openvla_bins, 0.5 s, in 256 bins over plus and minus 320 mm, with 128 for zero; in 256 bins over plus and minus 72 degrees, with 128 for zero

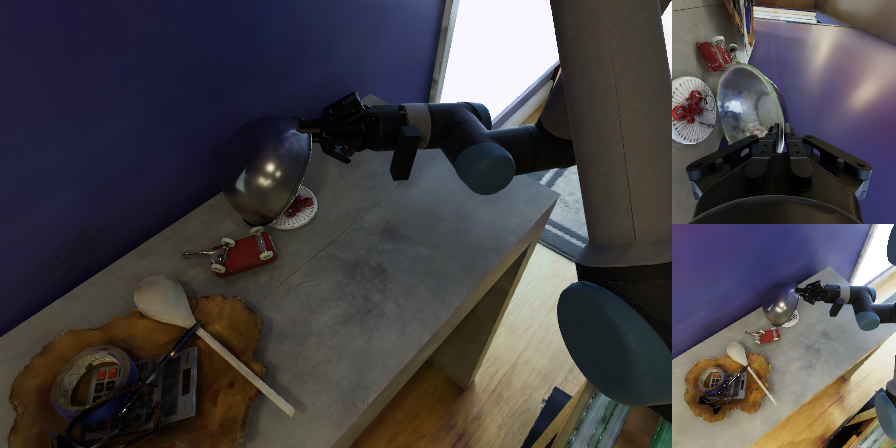R -45 -146 821, -97 8 -22, 12 -66 -74, 9. Camera 662, 0 -66 -75

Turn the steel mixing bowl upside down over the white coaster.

136 131 134 133 147 111 147
